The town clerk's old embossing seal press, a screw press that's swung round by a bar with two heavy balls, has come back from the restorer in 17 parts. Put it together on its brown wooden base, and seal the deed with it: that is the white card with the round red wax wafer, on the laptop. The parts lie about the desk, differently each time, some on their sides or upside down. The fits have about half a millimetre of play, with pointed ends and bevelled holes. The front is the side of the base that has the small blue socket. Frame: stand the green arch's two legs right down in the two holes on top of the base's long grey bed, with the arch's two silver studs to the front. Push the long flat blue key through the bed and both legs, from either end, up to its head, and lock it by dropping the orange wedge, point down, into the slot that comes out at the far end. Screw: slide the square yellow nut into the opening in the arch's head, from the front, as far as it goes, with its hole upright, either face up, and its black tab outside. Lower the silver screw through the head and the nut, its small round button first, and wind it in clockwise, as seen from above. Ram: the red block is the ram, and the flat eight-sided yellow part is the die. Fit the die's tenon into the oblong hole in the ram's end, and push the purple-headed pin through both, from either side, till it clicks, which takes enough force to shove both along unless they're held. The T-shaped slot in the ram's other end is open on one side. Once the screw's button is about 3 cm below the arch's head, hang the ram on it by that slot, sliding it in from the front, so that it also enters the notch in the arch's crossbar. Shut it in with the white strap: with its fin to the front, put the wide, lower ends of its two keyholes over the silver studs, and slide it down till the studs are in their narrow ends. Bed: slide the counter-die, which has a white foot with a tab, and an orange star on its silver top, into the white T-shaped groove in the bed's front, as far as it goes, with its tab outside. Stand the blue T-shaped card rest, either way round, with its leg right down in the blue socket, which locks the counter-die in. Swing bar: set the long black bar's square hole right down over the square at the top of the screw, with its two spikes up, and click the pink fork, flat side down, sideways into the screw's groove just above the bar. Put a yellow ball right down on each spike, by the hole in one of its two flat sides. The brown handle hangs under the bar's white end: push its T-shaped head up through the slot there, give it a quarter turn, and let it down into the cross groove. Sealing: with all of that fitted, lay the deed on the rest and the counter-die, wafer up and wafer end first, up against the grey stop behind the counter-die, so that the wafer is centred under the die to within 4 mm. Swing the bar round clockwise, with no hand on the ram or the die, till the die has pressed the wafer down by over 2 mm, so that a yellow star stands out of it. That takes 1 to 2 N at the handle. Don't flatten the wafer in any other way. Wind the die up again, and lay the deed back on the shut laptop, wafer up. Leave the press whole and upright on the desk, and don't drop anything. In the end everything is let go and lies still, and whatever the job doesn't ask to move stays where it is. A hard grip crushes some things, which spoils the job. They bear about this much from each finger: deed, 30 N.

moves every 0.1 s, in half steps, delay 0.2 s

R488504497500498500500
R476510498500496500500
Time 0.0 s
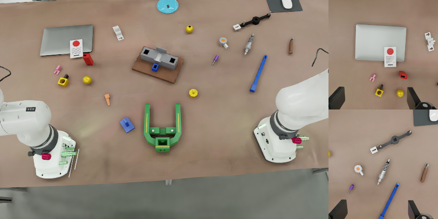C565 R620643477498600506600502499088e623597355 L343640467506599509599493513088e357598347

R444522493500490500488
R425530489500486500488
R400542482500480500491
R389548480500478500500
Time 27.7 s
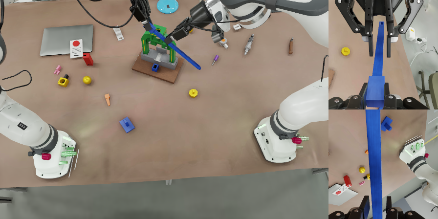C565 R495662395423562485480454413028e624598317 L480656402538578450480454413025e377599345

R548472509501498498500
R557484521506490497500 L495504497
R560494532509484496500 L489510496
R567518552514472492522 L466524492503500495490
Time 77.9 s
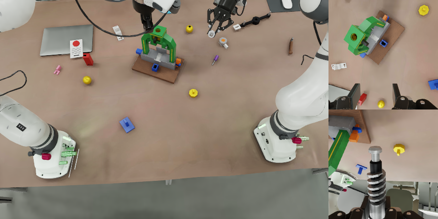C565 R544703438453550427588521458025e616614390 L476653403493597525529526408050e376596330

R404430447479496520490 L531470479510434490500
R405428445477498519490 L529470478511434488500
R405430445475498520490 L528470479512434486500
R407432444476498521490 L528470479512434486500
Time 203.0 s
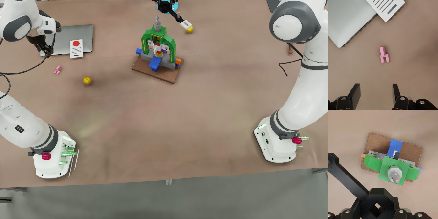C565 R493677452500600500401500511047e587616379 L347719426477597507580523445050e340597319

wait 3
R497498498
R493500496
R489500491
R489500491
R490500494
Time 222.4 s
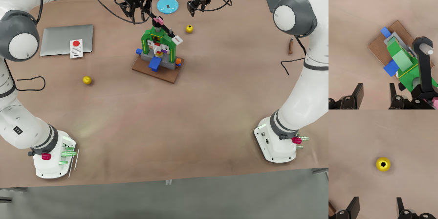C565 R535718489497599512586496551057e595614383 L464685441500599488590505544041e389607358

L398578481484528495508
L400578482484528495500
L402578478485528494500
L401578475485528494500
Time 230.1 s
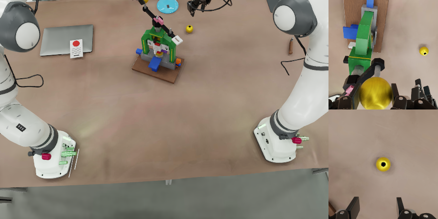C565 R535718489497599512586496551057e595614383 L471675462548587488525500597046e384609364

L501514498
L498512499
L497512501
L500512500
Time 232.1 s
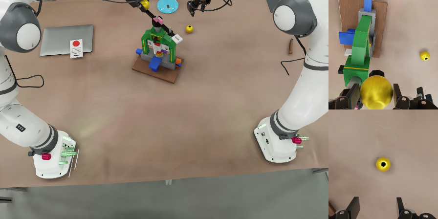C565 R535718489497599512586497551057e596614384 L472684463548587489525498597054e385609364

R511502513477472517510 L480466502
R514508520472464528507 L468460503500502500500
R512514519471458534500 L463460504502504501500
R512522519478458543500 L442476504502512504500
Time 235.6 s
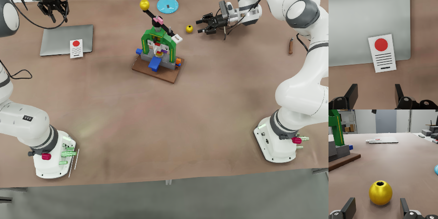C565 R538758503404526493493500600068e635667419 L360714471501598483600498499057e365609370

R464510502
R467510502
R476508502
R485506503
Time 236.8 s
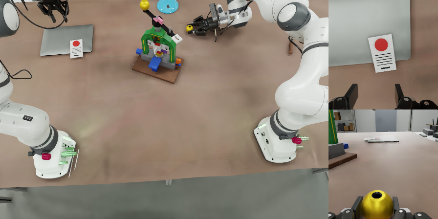C565 R527761503404526493493499600046e629671420 L360714471501598483600498499057e365609370

R501468498
R499456497498500499490
R496442486487500495490
R491438479477502492490
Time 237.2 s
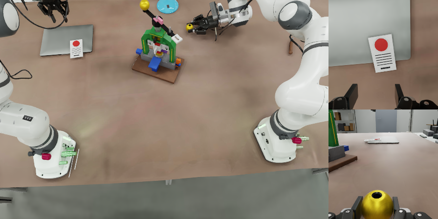C565 R527759503404526493493499600046e629669420 L360714471501598483600498499057e365609370

R487432463464500486490
R484432452453500482490
R479434440444498477490
R478434439439498474490
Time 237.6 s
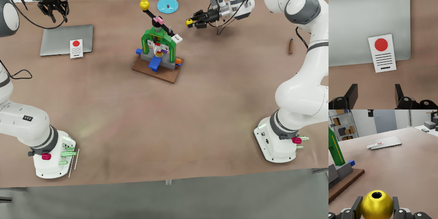C565 R525744497406531488494522597046e629654417 L360714471501598483600498499057e365609370

R480434435435498472490
R480434438434500474490
R481432436436500475490
R480432438438498476490
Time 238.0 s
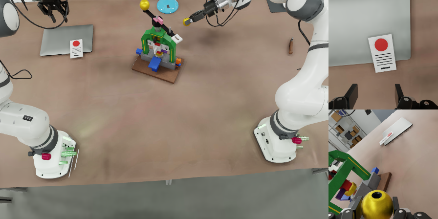C565 R519730484412538470502564576046e623641412 L360714471501598483600498499057e365609370

R480432438436498475490
R478430441436498475490
R479430440436498475490
R479430440436500475490
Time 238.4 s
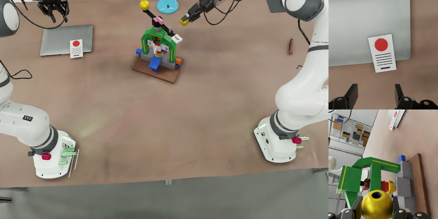C565 R514715470420535452517591537046e619635409 L360714471501598483600498499057e365609370

R478428441436500475490
R478428441438500476490
R477428440437500477490
R477428440435500476490
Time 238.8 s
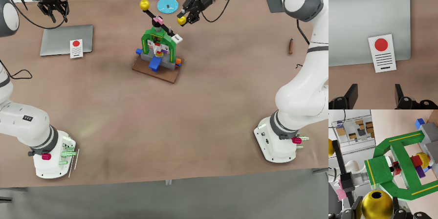C565 R510700457425522437535593491046e616633407 L360714471501598483600498499057e365609370

R478428439435500476490
R477426440436500475490
R476424438436500475490
R478424439437502477490
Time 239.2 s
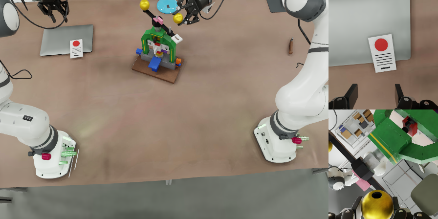C565 R505685444428503431551570450046e615629405 L360714471501598483600498499057e365609370

R477432443437502477490
R479436444440502477490
R482458455451500481490
R487480463462502485490
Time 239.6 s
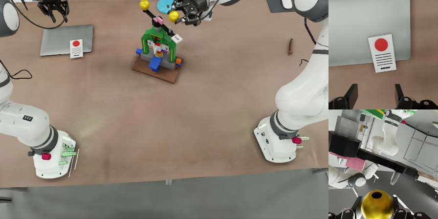C565 R500672433427486433560534427046e615622399 L360714471501598483600498499057e365609370

R493510480475502491490
R497524489486502496490
R498522499
R498518503
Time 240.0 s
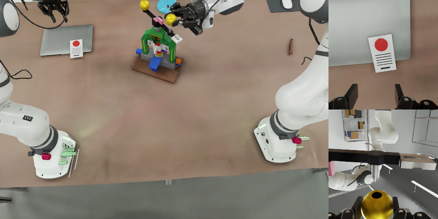C565 R497669425424475439562504421046e615617394 L360714471501598483600498499057e365609370

R497508501
hold
hold
hold
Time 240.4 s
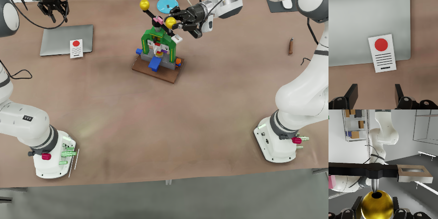C565 R496672425424474440562502421046e615619396 L360714471501598483600498499057e365609370

hold
R499502502497500498490
R496506502491500495490
R495510504493502496490
R496514502
R497510501498500499490
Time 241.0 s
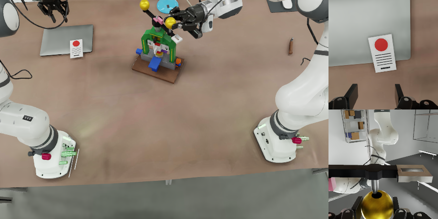C565 R496673425424474441562499421046e615619396 L360714471501598483600498499057e365609370

R498512499
R500514500
R500514500
R500514500
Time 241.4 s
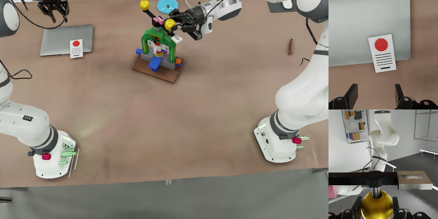C565 R496675425423474441561497421046e615620397 L360714471501598483600498499057e365609370

R500514500
R500512500
R500514500
R500514500
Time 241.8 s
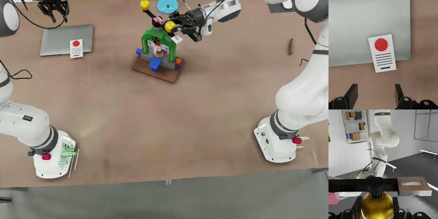C565 R496678425423474441561497421046e615621398 L360714471501598483600498499057e365609370

R500514500
R500512500
R500510500
R500508500
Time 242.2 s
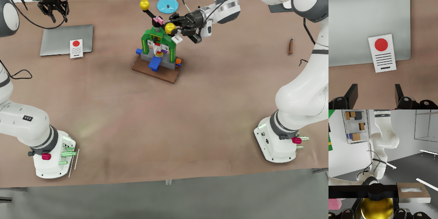C565 R496680425423474441561497421046e614623399 L360714471501598483600498499057e365609370

R500508500
R499508502
R499506502
R499506502
R500506500
R500506500
R500506500
R500502500500500500514
R500498500500500500510
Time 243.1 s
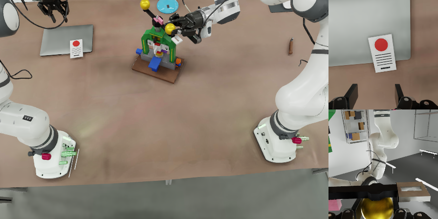C565 R496681425424474441562497421046e614623400 L360714471501598483600498499057e365609370

R505500503500500500510
R509500508
R523504516
R534506524
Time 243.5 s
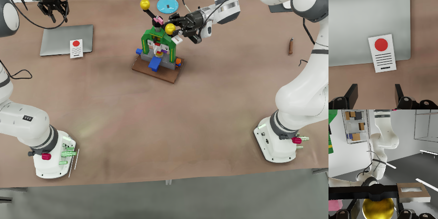C565 R496681426423474441561497421057e615623400 L360714471501598483600498499057e365609370

R550512533500498500500
R560516537503498499500
R577520539509494496484
R588524539513492494484
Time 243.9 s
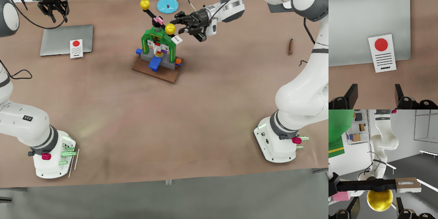C565 R504684431423475441561497421057e617625402 L360714471501598483600498499057e365609370

R604530544518490489487
R614536542519490488500
R621538542522488485500
R622538540522488485500
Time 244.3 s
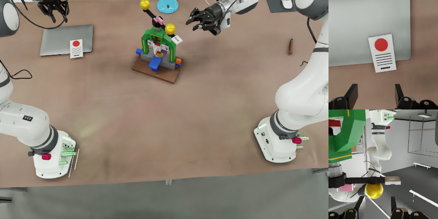C565 R524691440425487435565501424040e623627404 L360714471501598483600498499057e365609370

R620538539522488485500
R621538538521488487500
R622540536521488487500
R622538536522488485500
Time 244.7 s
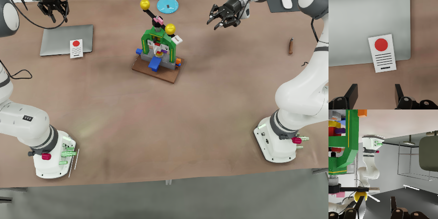C565 R547699448429505430570505429040e628629405 L360714471501598483600498499057e365609370

R623538534522488485500
R623536534521486487500
R624538532521488487500
R624540532522488485500
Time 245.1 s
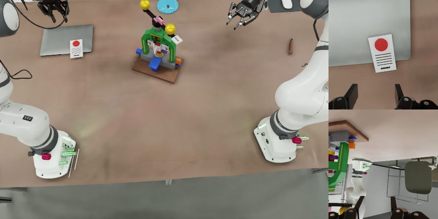C565 R573708456437526427577508436040e632632407 L360714471501598483600498499057e365609370

R625538528522488485500
R625536528521488487500
R626540526521488487500
R626542526522490485500
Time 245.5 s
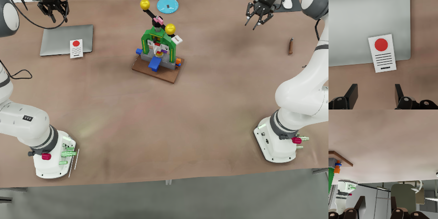C565 R603718464448547429583509446040e637636409 L360714471501598483600498499057e365609370

R625540523522490485500
R624540521522488485500
R627540520522488485500
R625540519522490485500
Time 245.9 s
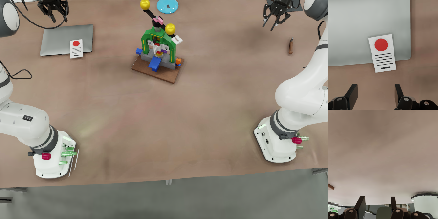C565 R631727470460564434588507454040e641639409 L360714471501598483600498499057e365609370

R623542518521490487500
R625542514521488487500
R612546509521490487500
R598546506519492488500
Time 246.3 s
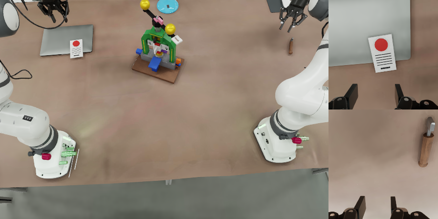C565 R658736474474578444592504462040e646639408 L360714471501598483600498499057e365609370

R566542497514494492500
R544538491509494496500
R518526489
R506516490
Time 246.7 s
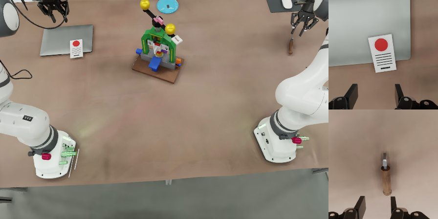C565 R677746475483586453595501468040e649638406 L360714471501598483600498499057e365609370

R499504495
hold
hold
hold
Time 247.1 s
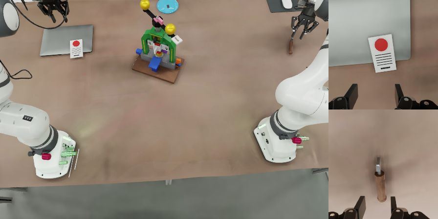C565 R679749474484587453595501469040e650638406 L360714471501598483600498499057e365609370

hold
hold
hold
hold
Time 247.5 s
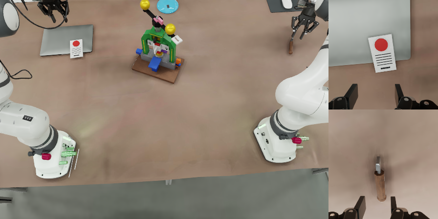C565 R679749474484587453595501469040e650638406 L360714471501598483600498499057e365609370

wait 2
R499508497
R497514494501500498500
R496530486499498497500
R495538481499496497500
R495542481498494499500
R495540481
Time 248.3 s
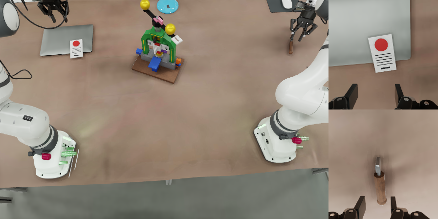C565 R678753472485587453595501470040e649637405 L360714471501598483600498499057e365609370

R498534483
R497532485
R500522488
R501514494
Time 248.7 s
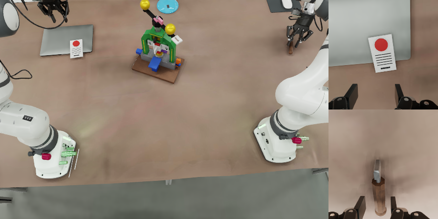C565 R677761468485587453596501471040e649638406 L360714471501598483600498499057e365609370

R504504498499500497460
R503502499499500497460
R503502499500500500464
R501500498500500500473
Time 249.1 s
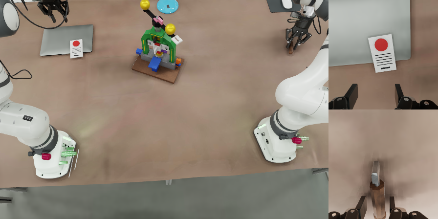C565 R676763467486587453596500471032e649638406 L360714471501598483600498499057e365609370

R503500499500500500482
R500500500500500500482
R502500501500498500482
R500494500
R498486499500502500490
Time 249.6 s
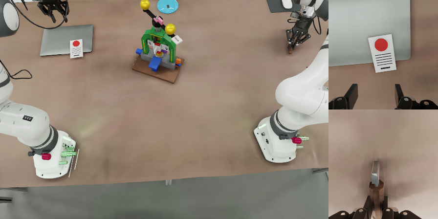C565 R676763467486587453596500471018e649637406 L360714471501598483600498499057e365609370

R497470498
R495458497499500497490
R478448499500498488490
R461446500499496481490
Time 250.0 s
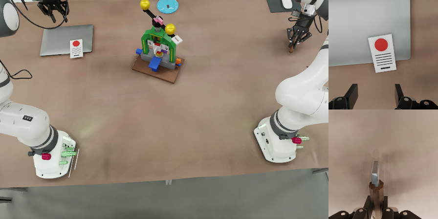C565 R676760467486587453596500471018e648635404 L360714471501598483600498499057e365609370

R429446503503492467490
R415450504506490457490
R392454500512486451490
R385456499516486449490
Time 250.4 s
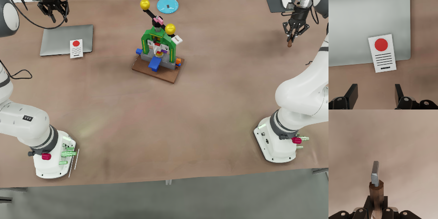C565 R669749468499589454596487473018e640626401 L360714471501598483600498499057e365609370

R386460497522486450490
R386464494527484453490
R387466492533480459490
R386466490537478464490
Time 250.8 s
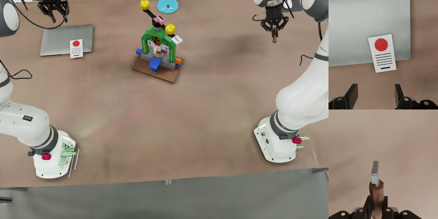C565 R643739469536587466587456480018e621614391 L360714471501598483600498499057e365609370

R383466483542476471490
R384468482543474477490
R384470477546472485490
R384470477546470487490
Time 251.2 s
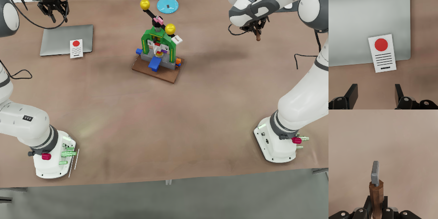C565 R614731466563578501576439478018e609606377 L360714471501598483600498499057e365609370

R383472470544466495490
R383474467544464500490
R385474464542462508490
R383476463539460513490
